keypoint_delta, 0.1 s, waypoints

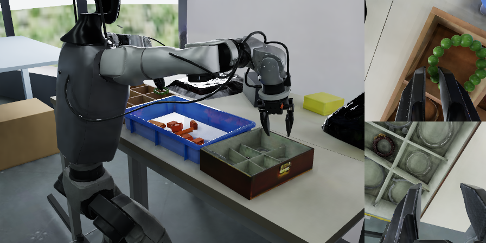R 225 328 754, 21 97 9, 90 -16 -39, 39. L -75 376 1296, 39 92 3, -36 18 -91, 11. Camera 454, 0 37 93, 100 0 0

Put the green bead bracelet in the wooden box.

R500499502496502499504500495 L499535502506498512497502491
